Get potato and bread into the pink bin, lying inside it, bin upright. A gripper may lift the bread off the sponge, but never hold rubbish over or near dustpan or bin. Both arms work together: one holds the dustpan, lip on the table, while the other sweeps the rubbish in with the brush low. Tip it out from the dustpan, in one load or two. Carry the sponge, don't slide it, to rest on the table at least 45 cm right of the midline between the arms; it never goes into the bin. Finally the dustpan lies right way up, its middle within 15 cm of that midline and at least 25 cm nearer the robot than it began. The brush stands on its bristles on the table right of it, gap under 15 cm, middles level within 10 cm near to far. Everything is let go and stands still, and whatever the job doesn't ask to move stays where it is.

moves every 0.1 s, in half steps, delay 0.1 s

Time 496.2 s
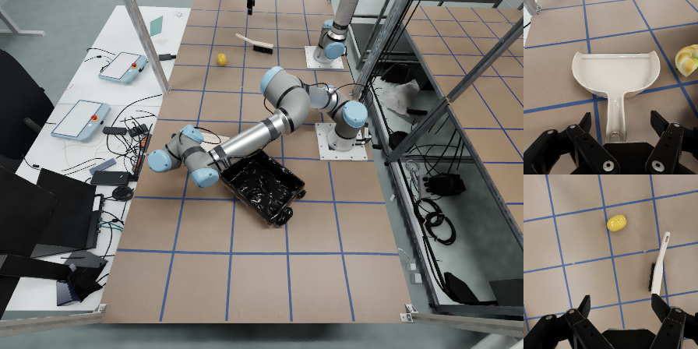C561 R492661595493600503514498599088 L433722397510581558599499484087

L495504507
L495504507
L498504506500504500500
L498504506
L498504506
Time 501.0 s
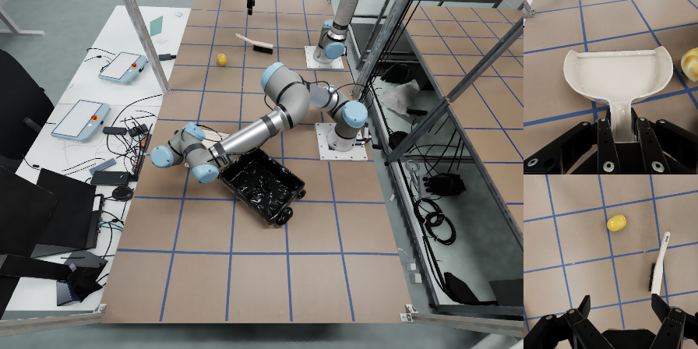C561 R492661595493600503514498599088 L433725404511581558598500482030

L499494502
L499498502
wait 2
L503490482498492499490
L515466434496474499490
L535430363496446499490
L567394288494416498490
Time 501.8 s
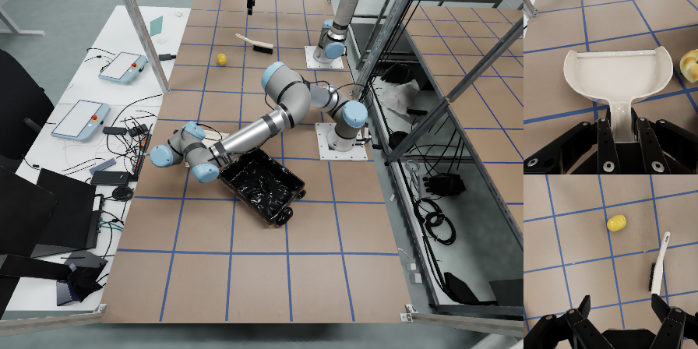C561 R492661595493600503514498599088 L433723401509581558599500485030

L561406313496426499490
L593382274496406499490
L576412333497430500490
L608392302499412502490
L637376286502400501490
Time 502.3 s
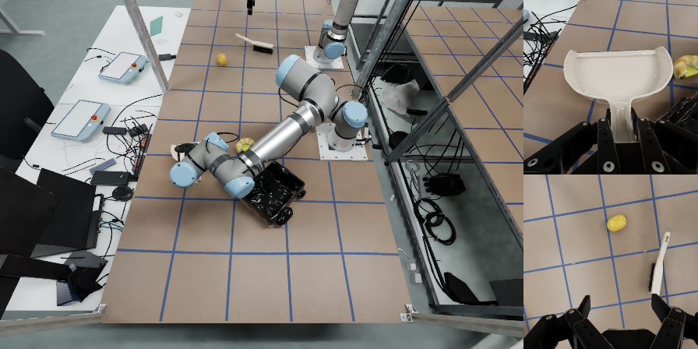C561 R492661595493600503514498599088 L443708372486583554597500526030

L618400326503418502490
L636394324505412503490
L633404346505420503490
L615420375505432503490
L586444413503452502490
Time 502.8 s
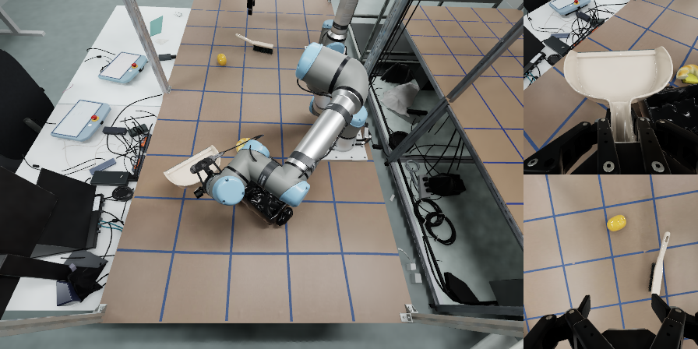C561 R492661595493600503514498599088 L461691345463582544576500565030

L554466448503470502490
L530484472502484501490
L515494486502492501490
L507498493
L502500497
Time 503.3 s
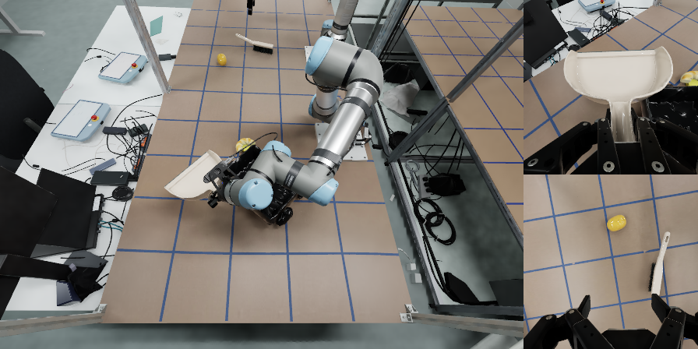C561 R492661595493600503514498599088 L470686337455581538564500577030

hold
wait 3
R491502491500498500500
R465504463500492503500
R428512418499482504500
R388524357500470507500
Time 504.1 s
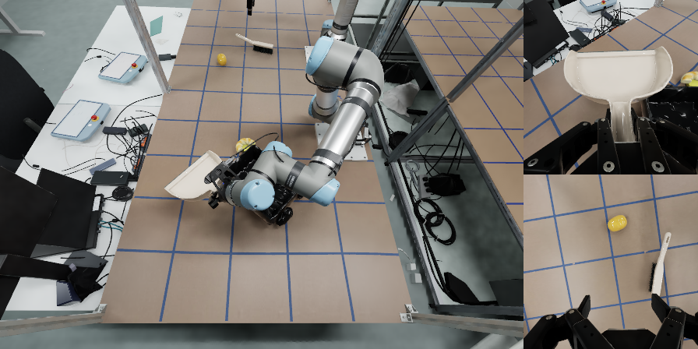C561 R490661594493600503513498599088 L470686337454581538563500577030

R354544287499460509500
R379540314500466507500
R370562254499458509500
R408552311500468507500
R402578240499460509500
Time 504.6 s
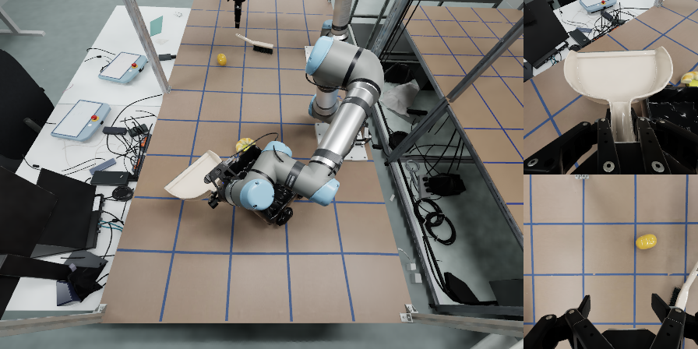C561 R472666568489599501496499600088 L470686337455581538564500577030

R432564295500468507500
R434598216499458509500
R455580275497468508500
R469616194496458509500
R483594260497468508500
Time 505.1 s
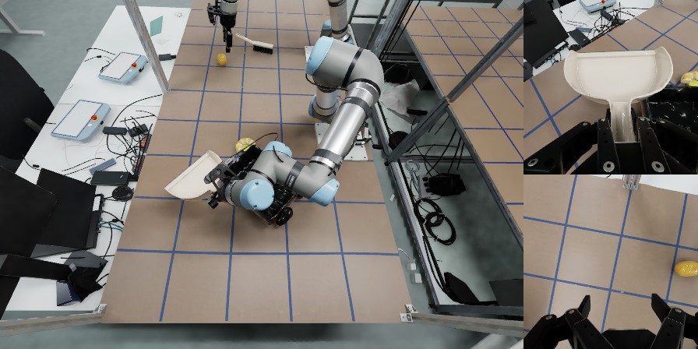C561 R461678532485599498477499597088 L470686337455581538564500577030

R508630187496458509500
R515604256497468508500
R548640196495460507500
R544610267497468505500
R580642221495462507500
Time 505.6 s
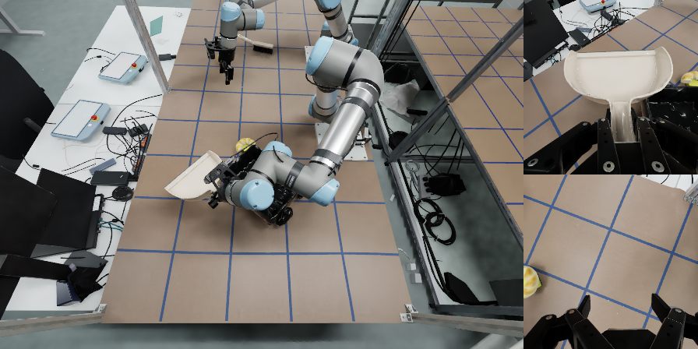C561 R461695491482598493459499591088 L470686337455581538564500577030

R568610289497470505500
R599634256495466507500
R579602318497476505500
R601616302497472505500
R607614314497474505500
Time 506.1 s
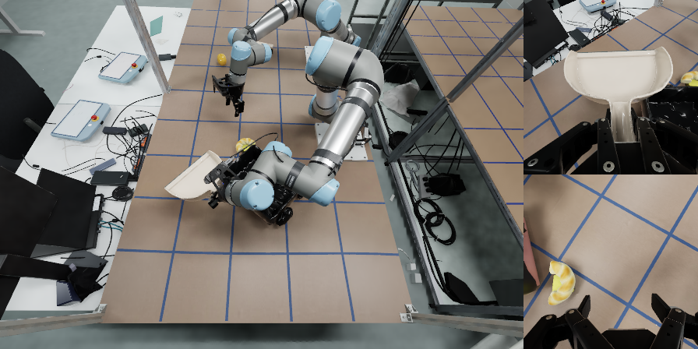C561 R472713456481597487444500583088 L470686337455581538564500577030

R597600341497478505500
R575572387498484503500
R548546431499490502500
R525524464
R513512482
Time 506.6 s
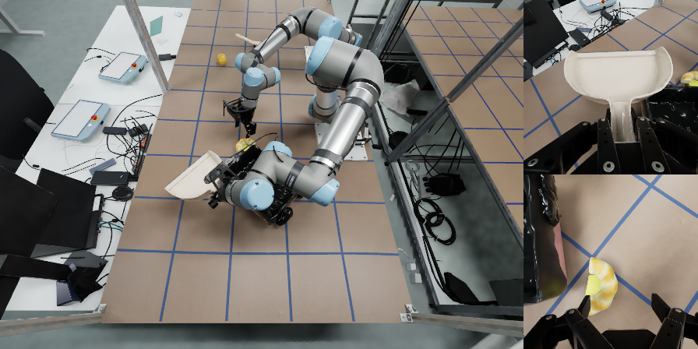C561 R485726436480597484436500577088 L470686337455581538564500577030

R506506492
R503504495
R501502498
hold
hold
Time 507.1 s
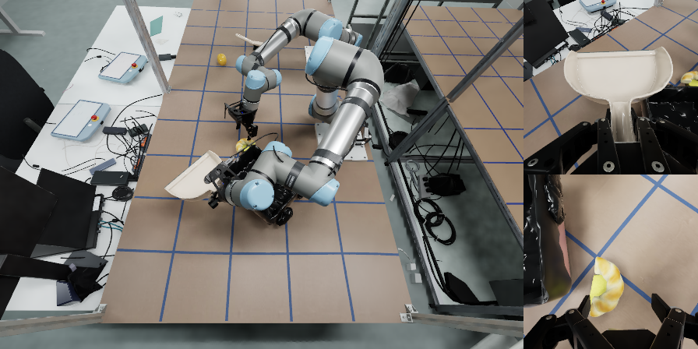C561 R486727434480597484436500576088 L470686337455581538564500577030

hold
R493522495
R482562485500496500500
R475582480
R477572481
R482552487
R487530494
R492514497
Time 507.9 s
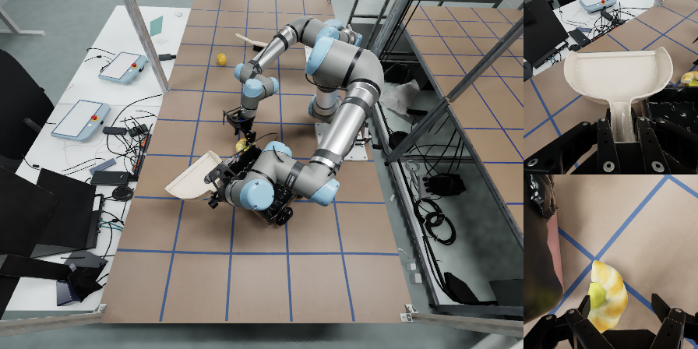C561 R483736432481597484434499575088 L470686337455581538564500577030

R496506499
R497502500
hold
hold
hold
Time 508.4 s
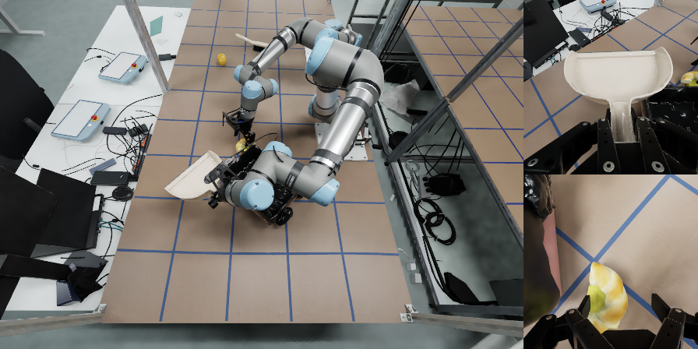C561 R483737431481597483434500575088 L470686337455581538564500577030

hold
hold
hold
hold
hold
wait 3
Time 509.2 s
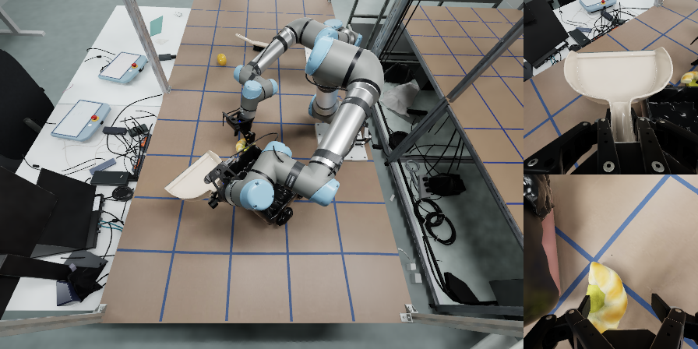C561 R483738432481597483434500575088 L470686337455581538564500577030

hold
hold
hold
R500500500500500500460
R500500500500500500460
R498500499500500500460
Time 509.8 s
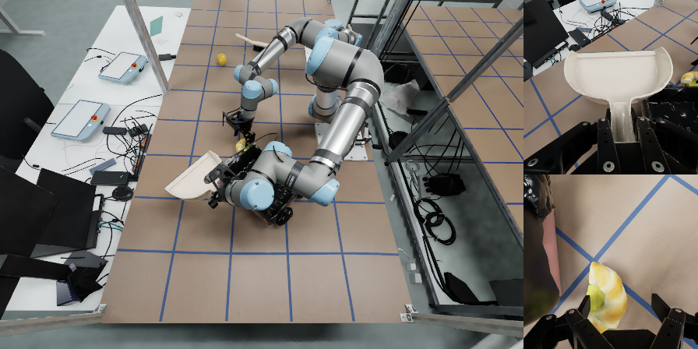C561 R483737432481597483434500575088 L470686337455581538564500577030

hold
R498500499500500500460
R500500500500500500460
R500502500500500500460
R502504501500500500460
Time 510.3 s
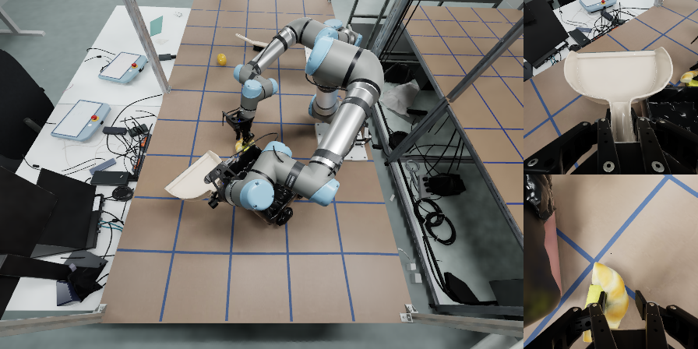C561 R482737431480597483434500575042 L470686337455581538564500577030

R500496503500500500464
R500490503500500500468
R496480509500500500469
R490470515500500500469
R485464521
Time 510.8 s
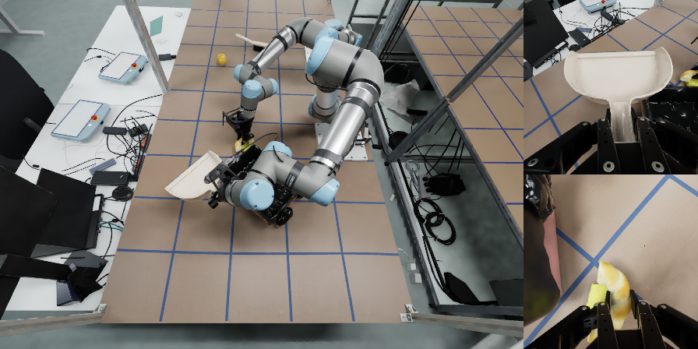C561 R483736432481597483434500575031 L470686337455581538564500577030

R480464528
R479466529
R478468531
R483474525
R487480518
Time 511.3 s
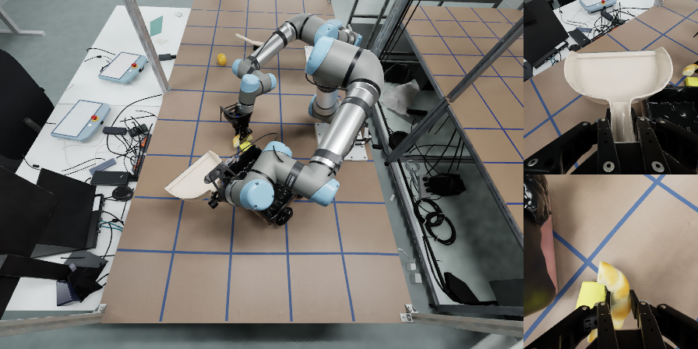C561 R480732435481597484434500575031 L470686337455581538564500577030

R493486510
R497490505
R499494502
hold
hold
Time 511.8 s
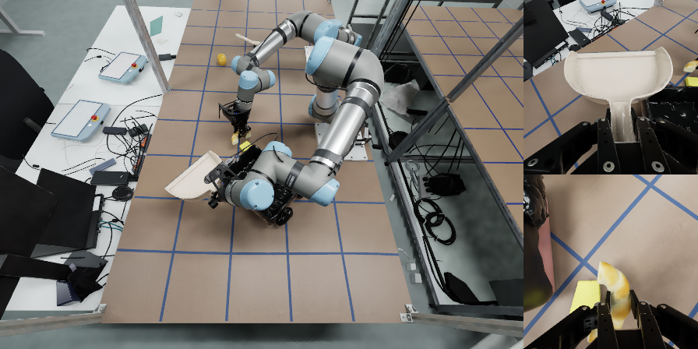C561 R478730437481597483434500575031 L470686337455581538564500577030

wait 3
R487500515
R444498558500506500490
R384494629500514500490
R318488719500524500490
R340488698500522500490
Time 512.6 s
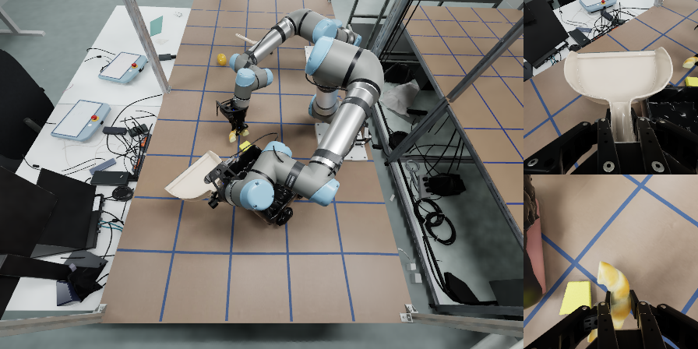C561 R473730444480597484436500577031 L470686337455581538564500577030

R307484773500528500490
R359488714500522500490
R332486800500528500490
R374488737500522500490
R409492681500516500490
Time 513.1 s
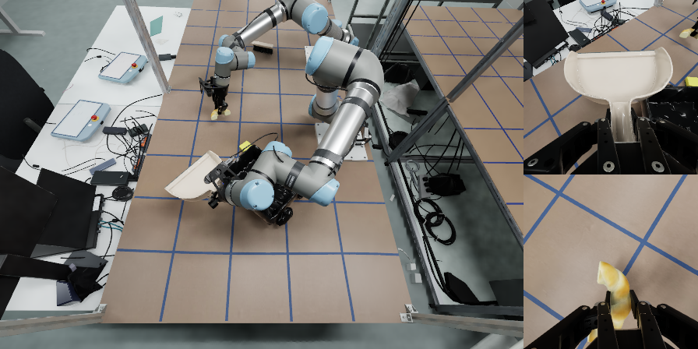C561 R447728479479597487446500584031 L470686337455581538564500577030

R395490764500524500490
R421492709500520500490
R403490828500530500490
R427490767500524500490
R448494706500518500490
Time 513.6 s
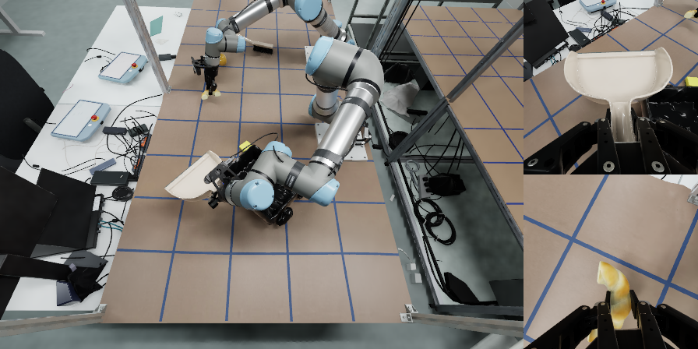C561 R432727516477597489457500590031 L470686337455581538564500577030

R454492783500526500490
R471494722500520500490
R480494826500530500490
R490494760500524500490
R514496831499532502490
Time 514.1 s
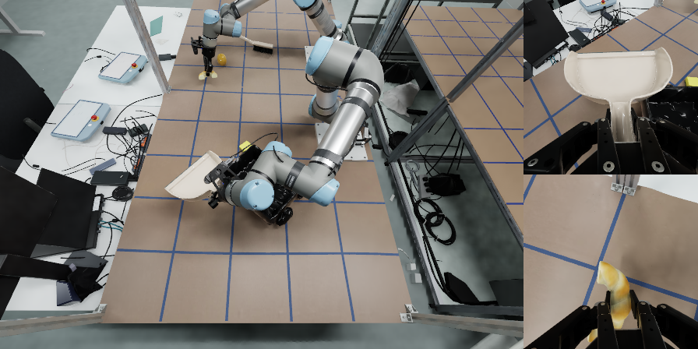C561 R425726555476597492468500595031 L470686337455581538564500577030

R518496752499524502490
R545498801499530502490
R539498726500522500490
R561500756500526500490
R579500756502528501490
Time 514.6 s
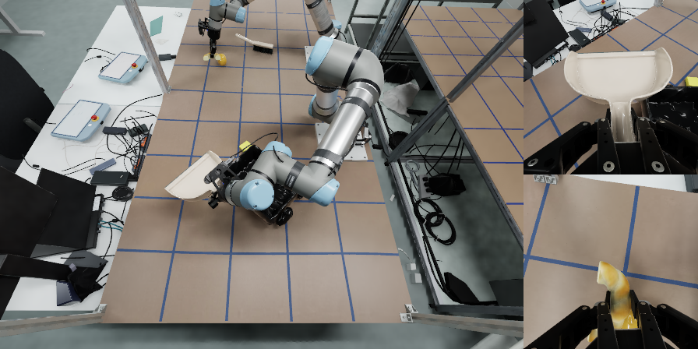C561 R428725596475597495482500598031 L470686337455581538564500577030

R567500704502522501490
R572502686502520501490
R560502638499516502490
R544502594499510502490
R527500558499506502490
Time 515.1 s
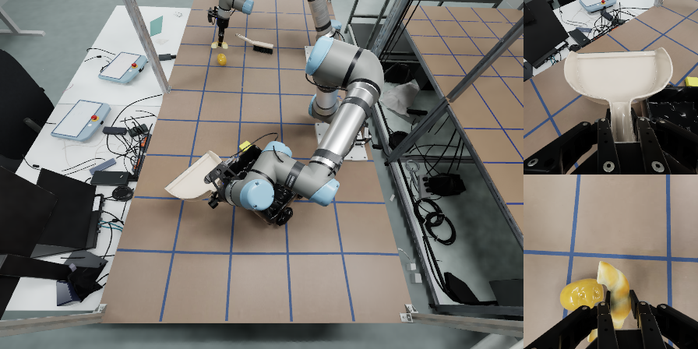C561 R438725627474597498493500600031 L470686337455581538564500577030

R514500532
R507500515
R504500508
R502500504
hold
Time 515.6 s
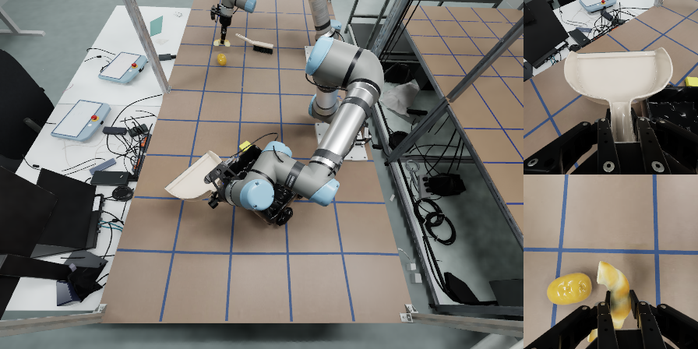C561 R441725632474597498495500600031 L470686337455581538564500577030

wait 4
R497536500
R497602500
R500636500
R501624498
R504590498
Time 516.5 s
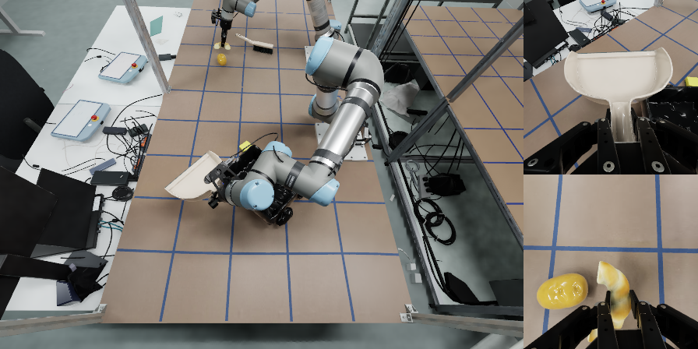C561 R440733632474596499495500600031 L470686337455581538564500577030

R504554498
R501528498
R501516498
R501510498
R501506498
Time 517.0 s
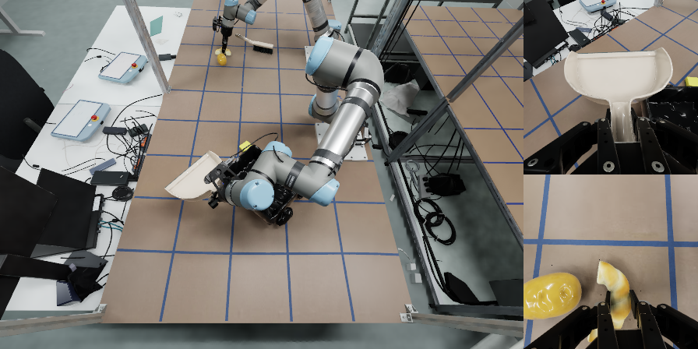C561 R441742632474596499495500600031 L470686337455581538564500577030

hold
hold
R501500498501500498530
R501498498501500498530
R500498500501500498530
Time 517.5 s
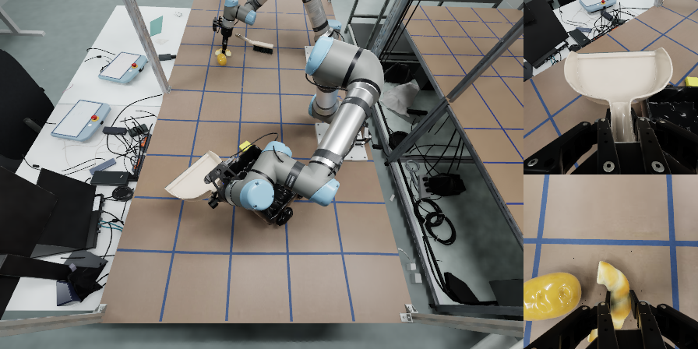C561 R441742632474596499495500600031 L470686337455581538564500577030

R500496500500500500530
R499486502500500500523
R498476503500502500508
R498466503
R496456502
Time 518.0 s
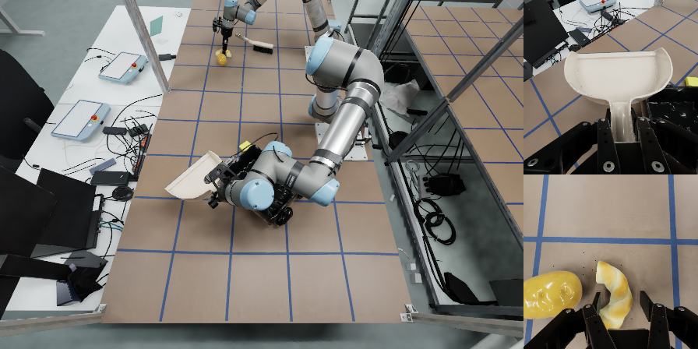C561 R441742632475597499495500600060 L470686337455581538564500577030

R496450502
R496448502
R497446500
R497446500
R499446502
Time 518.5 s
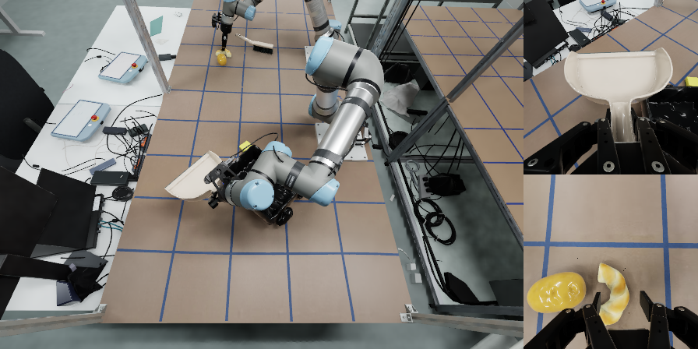C561 R441736632475597499496500600060 L470686337455581538564500577030

R499446502
R498446503
R496446502
R496446502
R496448502
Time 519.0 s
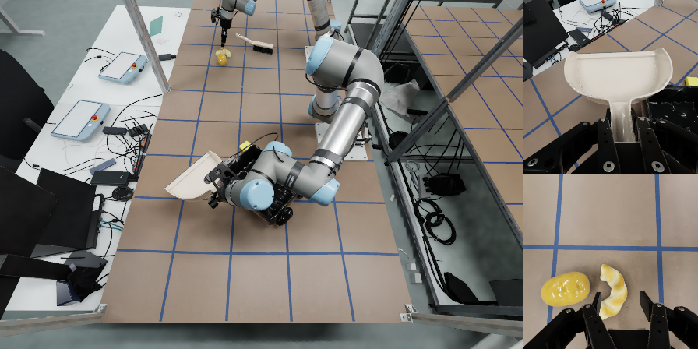C561 R441729632475597499496500600060 L470686337455581538564500577030

R498458503
R498470503
R499480502
R498488503
R498490503
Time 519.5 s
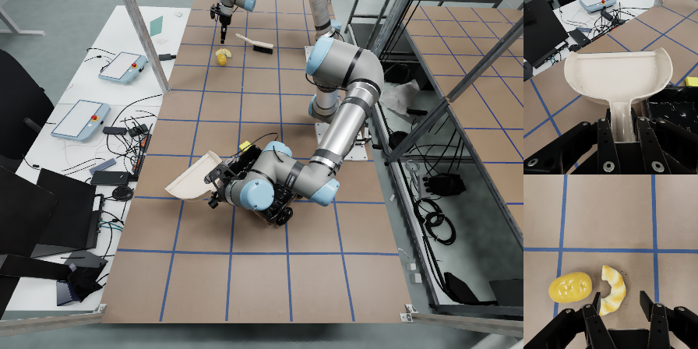C561 R441724632475597499496500600060 L470686337455581538564500577030

R498492503
R499496502
hold
hold
hold
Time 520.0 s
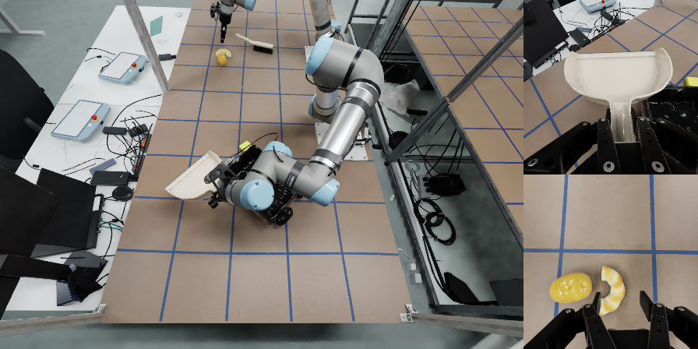C561 R441723632475597499496500600060 L470686337455581538564500577030

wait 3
R525498506500502497500
R591486520498512489500
R680474536497526476500
R773468543497540466500
R739474536497534469500
R776482528497540466500
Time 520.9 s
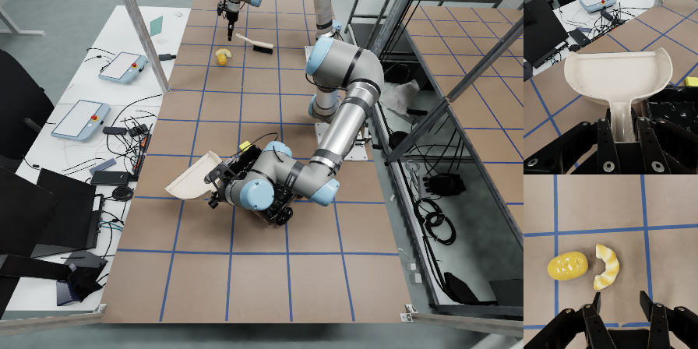C561 R458720636482598500504501600060 L470686337455581538564500577030

R704490516498528474500
R717496509497530473500
R684500503499526477500
R638502499499520484500
R592502499500512490500
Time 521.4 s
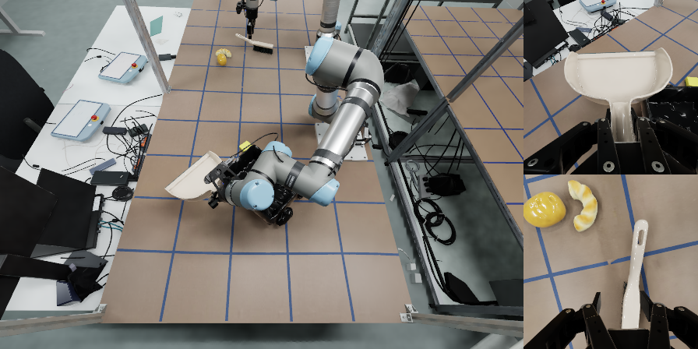C561 R492718638496600500521501598060 L470686337455581538564500577030

R550502499499506494500
R524500500
R512500501
R506500502
hold
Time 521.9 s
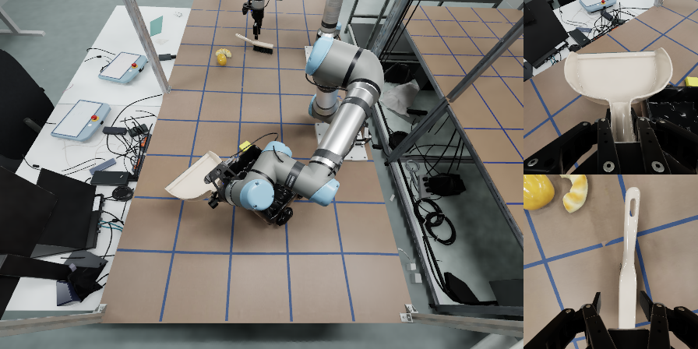C561 R500719638499600500524500597060 L470686337455581538564500577030

hold
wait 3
R499506509500502500500
R499520526
R500526534500504500500
R501526530
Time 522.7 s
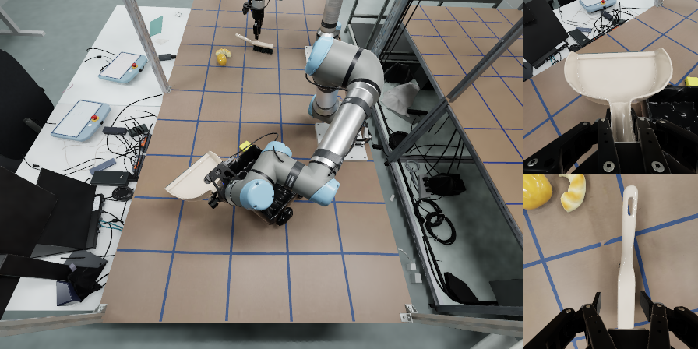C561 R501719639500600500525500597060 L470686337455581538564500577030

R501520523
R501512513
R501506506
R500504503
hold
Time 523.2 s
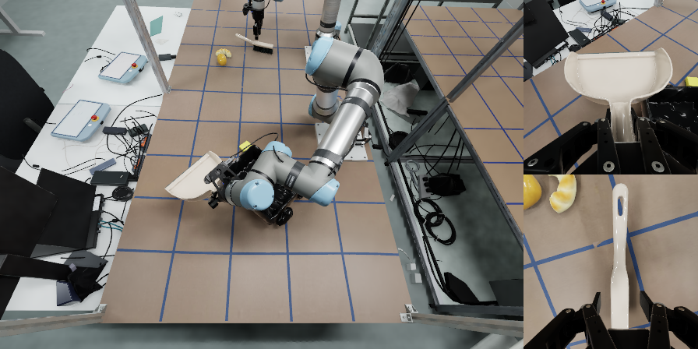C561 R501722643500600500526500597060 L470686337455581538564500577030

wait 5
R498522499
R497566500
R500588500
R500578500
R501556498
R501532498
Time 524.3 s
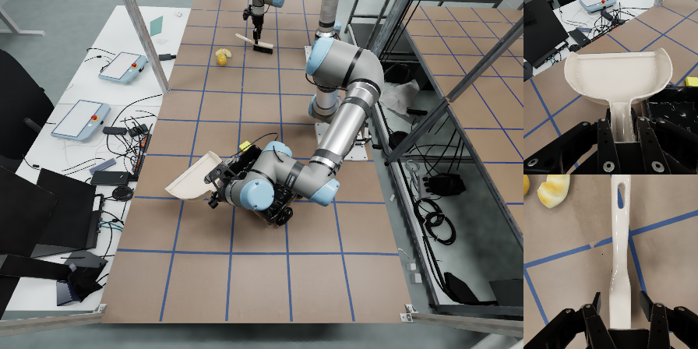C561 R501730643500600500526500597060 L470686337455581538564500577030

R501516498
R500506500
hold
R500496500
R500494500
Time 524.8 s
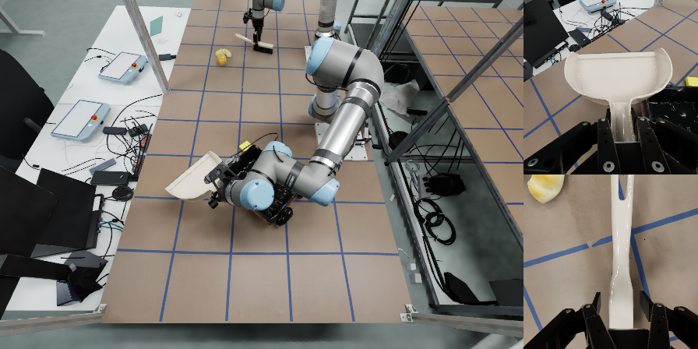C561 R501734643500600500526500596060 L470686337455581538564500577030

R500494500
R500494500
R497494500
R497496500
hold
hold
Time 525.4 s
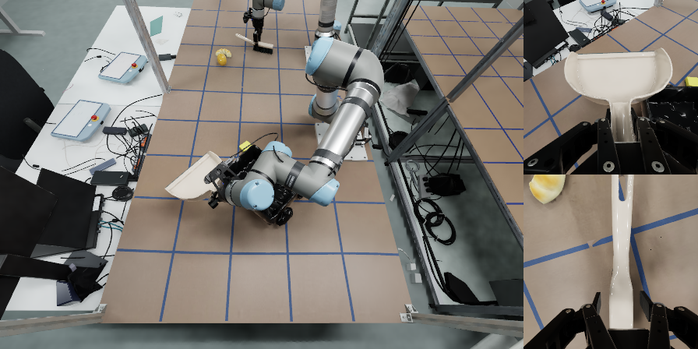C561 R501733643500600500526500597060 L470686337455581538564500577030

hold
hold
R500502500500500500460
R500502500500500500460
R500500500500500500460
hold
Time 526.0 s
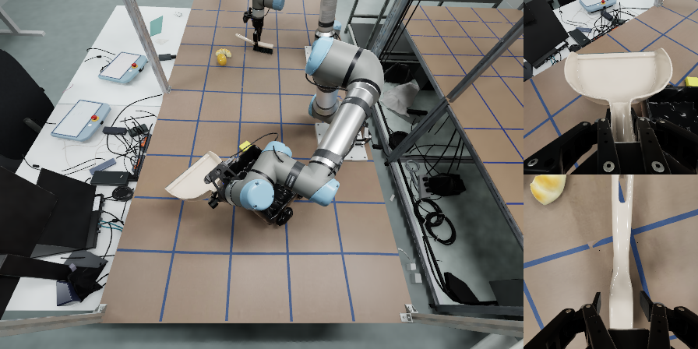C561 R501733643500600500526500597053 L470686337455581538564500577030

R503500500501500498460
R503498500501500498466
R503490500501500498466
R502482501500500500466
R500470500
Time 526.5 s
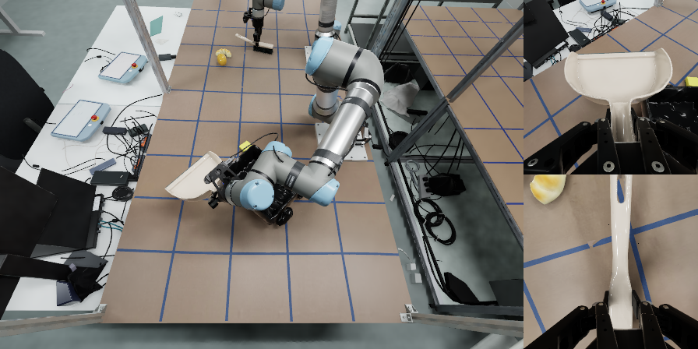C561 R501733643500600500526500597035 L470686337455581538564500577030

R499462502
R499458502
R499456502
R499466502
R499476502
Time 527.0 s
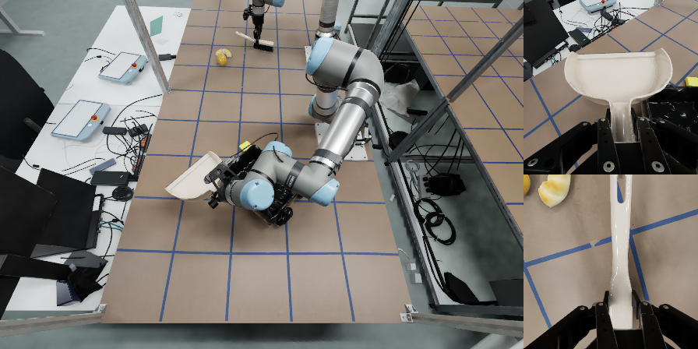C561 R501728643500600500526500597035 L470686337455581538564500577030

R498484503
R498490503
R498494503
hold
hold
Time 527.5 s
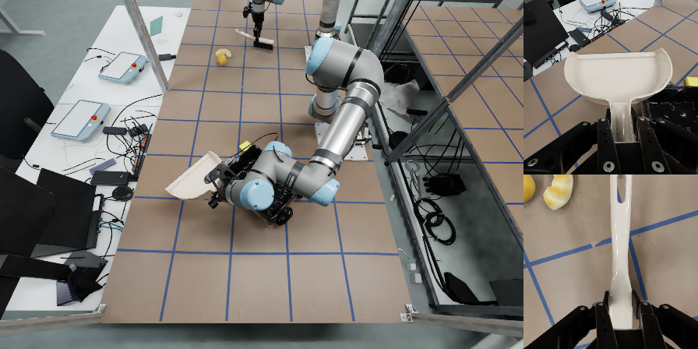C561 R501726643500600500526500597035 L470686337455581538564500577030

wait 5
R501504498
hold
hold
hold
hold
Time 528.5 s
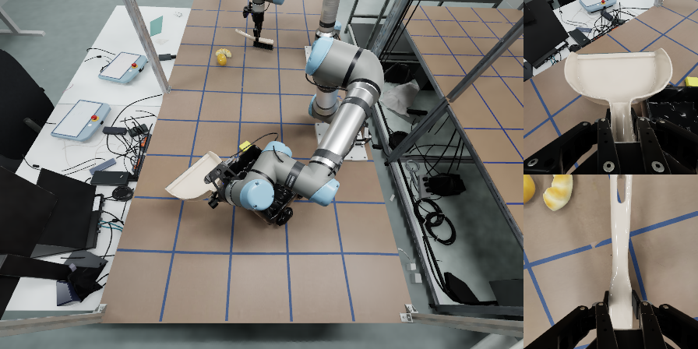C561 R501726643500600500526500597035 L470686337455581538564500577030

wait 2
R490496500
R462492505498498499490
R420488512496494499490
R371482519492490501490
R326482521489486502490
R290486523486484502490
R264494522483482503490
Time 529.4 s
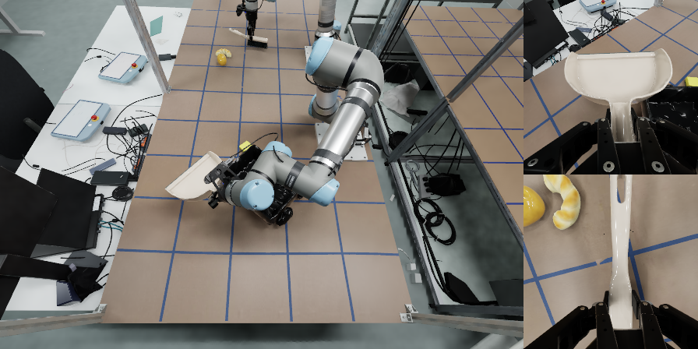C561 R487724645500600497523503597035 L470686337455581538564500577030

R255504518482480505490
R257516512480480503490
R271524505482480505490
R296530501483482503490
R331532496486486502490
